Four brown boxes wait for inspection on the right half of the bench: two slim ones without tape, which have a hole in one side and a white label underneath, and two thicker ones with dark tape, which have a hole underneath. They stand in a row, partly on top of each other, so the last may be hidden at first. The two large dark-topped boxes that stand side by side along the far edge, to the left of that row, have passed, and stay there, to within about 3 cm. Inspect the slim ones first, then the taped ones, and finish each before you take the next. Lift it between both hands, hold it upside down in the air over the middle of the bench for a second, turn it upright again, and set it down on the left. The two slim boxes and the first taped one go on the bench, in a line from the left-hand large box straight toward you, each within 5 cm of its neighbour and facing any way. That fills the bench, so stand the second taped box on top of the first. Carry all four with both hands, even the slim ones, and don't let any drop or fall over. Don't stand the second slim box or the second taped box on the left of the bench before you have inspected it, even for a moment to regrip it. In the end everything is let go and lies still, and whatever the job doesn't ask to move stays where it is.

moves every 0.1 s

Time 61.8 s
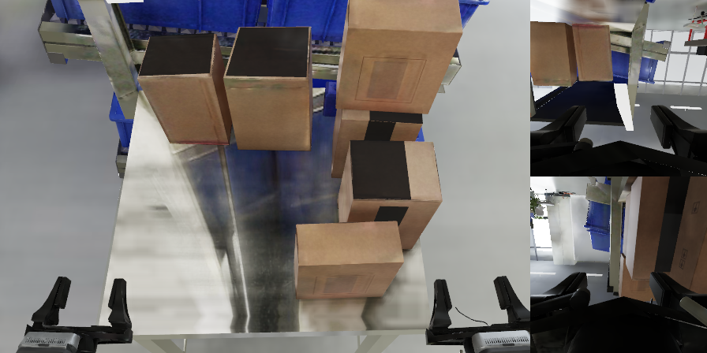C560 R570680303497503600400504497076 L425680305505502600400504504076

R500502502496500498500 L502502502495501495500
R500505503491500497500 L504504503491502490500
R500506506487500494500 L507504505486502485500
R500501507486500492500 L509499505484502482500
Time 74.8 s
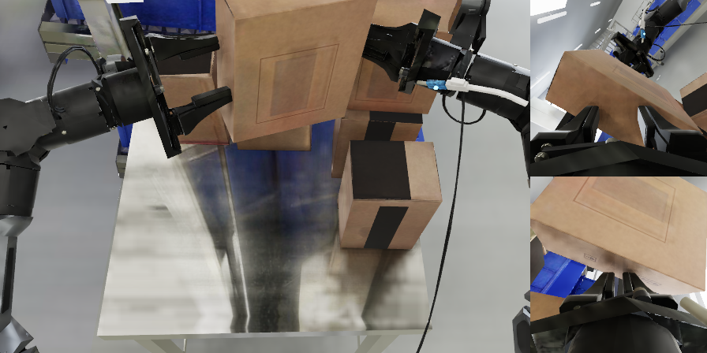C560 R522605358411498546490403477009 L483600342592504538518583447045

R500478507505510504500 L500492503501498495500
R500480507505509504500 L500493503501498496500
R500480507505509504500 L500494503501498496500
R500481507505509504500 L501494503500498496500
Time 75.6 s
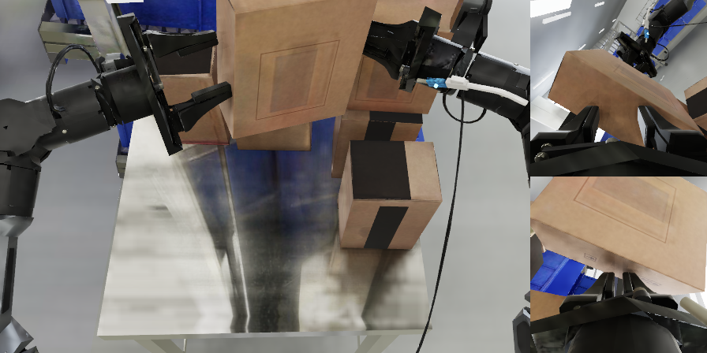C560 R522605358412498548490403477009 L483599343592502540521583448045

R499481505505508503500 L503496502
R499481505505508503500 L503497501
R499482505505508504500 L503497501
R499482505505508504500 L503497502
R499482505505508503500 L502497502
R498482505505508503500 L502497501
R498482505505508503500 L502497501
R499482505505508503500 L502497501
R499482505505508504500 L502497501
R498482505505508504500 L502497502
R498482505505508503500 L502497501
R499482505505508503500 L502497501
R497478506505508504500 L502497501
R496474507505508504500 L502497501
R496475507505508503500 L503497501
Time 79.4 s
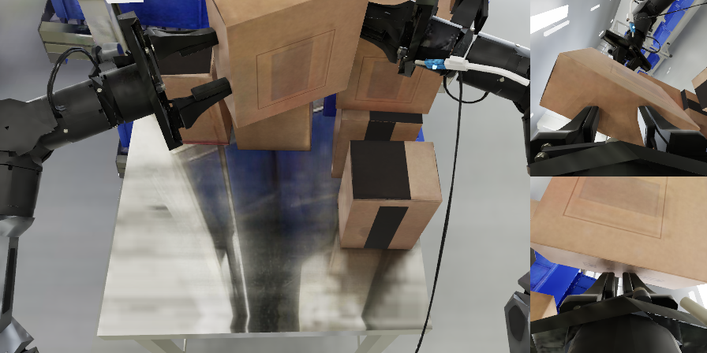C560 R521599360412499548488404476009 L483598343591501540513594468045

R499483504505508505500 L502499500555499524500
R499482504505508505500 L502499500556499525500
R499482504505508505500 L502500500556500525500
R499483504505508505500 L503500500556500525500
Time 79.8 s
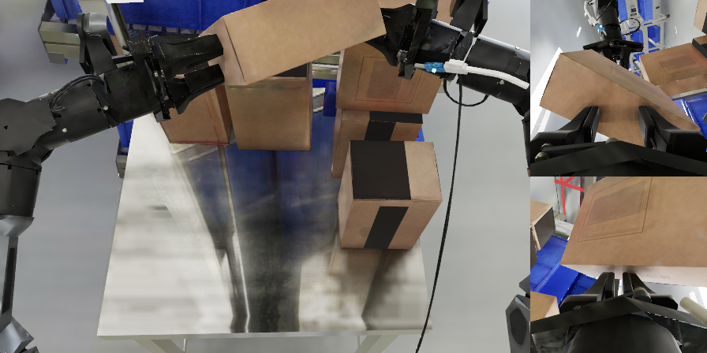C560 R521600359412499548488404476009 L483598343591500541490597522045

R499483505505508506500 L503501499557500526500
R499483505505508506500 L504501498557500527500
R499482506505508506500 L504502498557501527500
R499481506505508506500 L505502498556501527500
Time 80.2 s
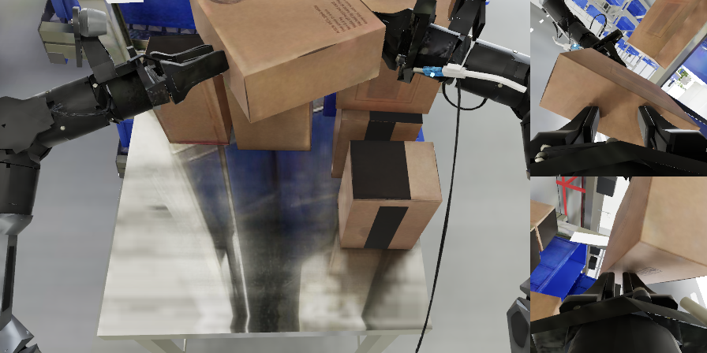C560 R521602359412500548487404477009 L483597343591500542464552578045

R499481506505508506500 L505504497556501528500
R499480507505508506500 L505505497555501528500
R499480507505508506500 L505506498555501528500
R499479508505508507500 L505507499555501528500
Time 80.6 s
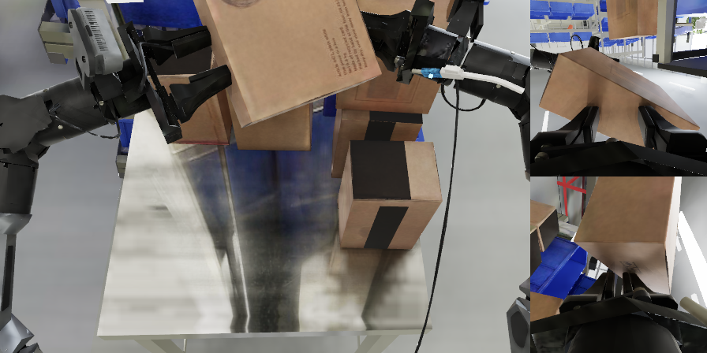C560 R520602359412501547487404477009 L483596342591499542458494591045

R499479509505508507500 L504508500555500529500
R499479510505508507500 L504509501555500529500
R499480510505508506500 L504510502555500529500
R499480510505509506500 L504509503537500520500
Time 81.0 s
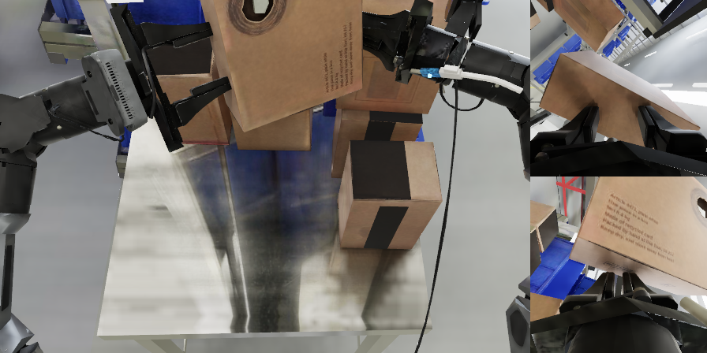C560 R520603360412500547487404477009 L483597342591500542472425560045

R499478509505509506500 L504509503518501511500
R499478508505509506500 L503508503504501504500
R500477508505509506500 L503508503
R500477508505509506500 L503508503
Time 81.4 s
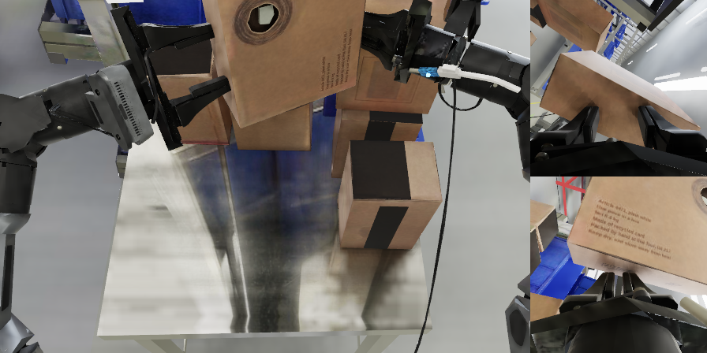C560 R520603360412500547487404477009 L483597342591500542476417551045

R500479508505508506500 L503508503
R501479508505508506500 L503508503
R501479507505508506500 L503508503
R501479508505508506500 L503508503
R501479508505508506500 L503508503
R501479507505508506500 L503508503
R501479507505508506500 L503508503
R501479508505508506500 L503508503
R501480508504508506500 L503508503
R501480508504508506500 L503508503
R500500500500500500500 L500500500500500500500
hold
R499497501
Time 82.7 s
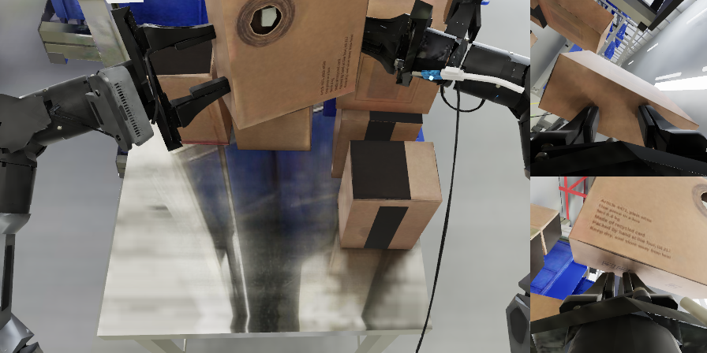C560 R520604359411502545487404477009 L483597342591500541477417551045

R498492503502503502500
R498490504502504503500
R498490504502504503500
R498490505502505503500
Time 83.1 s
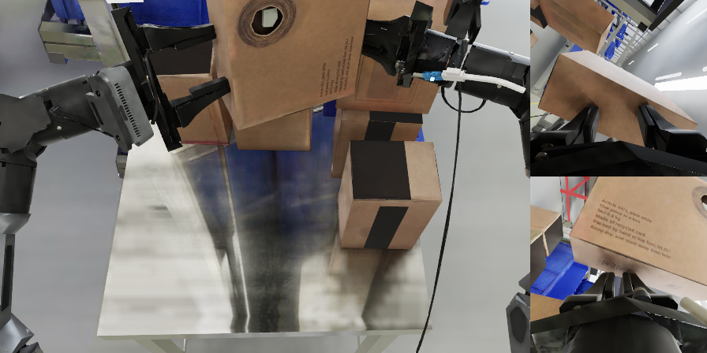C560 R521605359410503544486403478009 L483597342591500541477417551045

R497490505502505503500
R498490505502505503500
R498489505502505503500
R498489505502505503500
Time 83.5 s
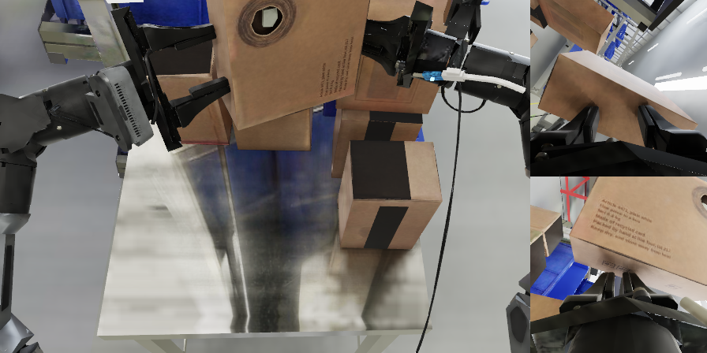C560 R521605359410503544486403478009 L483597342591500541477417551045

R498489505503505503500
R497489505503505503500
R498489505503505503500
R498489505503505503500
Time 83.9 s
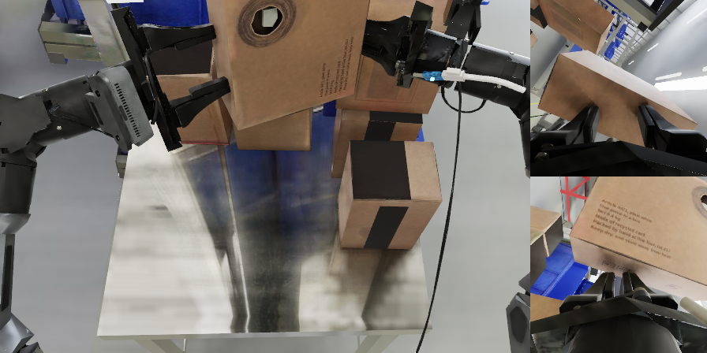C560 R521605359410503544486403478009 L483597342591500541477417551045

R498489505503505503500
R498489505503505503500
R496484505503505503500
R494478505503505503500
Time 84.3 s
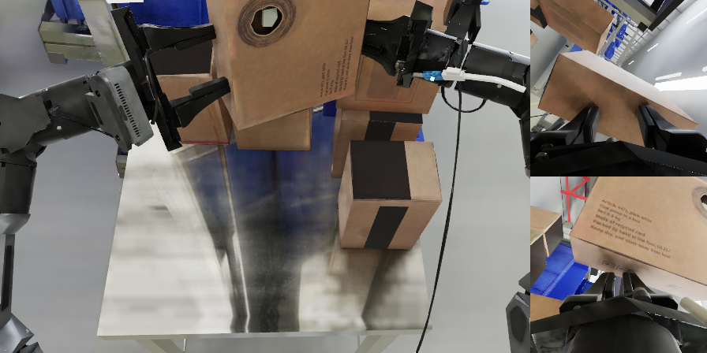C560 R520604359410503544486403478009 L483597342591500541477417551045

R493474505503505503500
R492472505503505504500
R493475504503505505500
R495478502503505505500 L501502501481501491500
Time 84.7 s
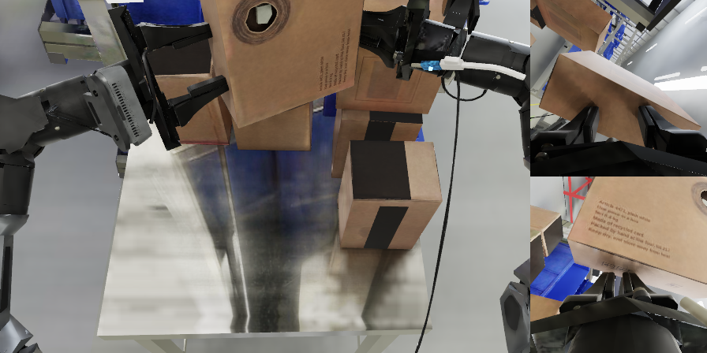C560 R519602360410505543485403479009 L483597342591500542476418552045

R496479501503505505500 L502503502463502483500
R496479501504505505500 L502503502449502477500
R497479501505505505500 L502503501443503474500
R497479501505505505500 L503503501441503473500
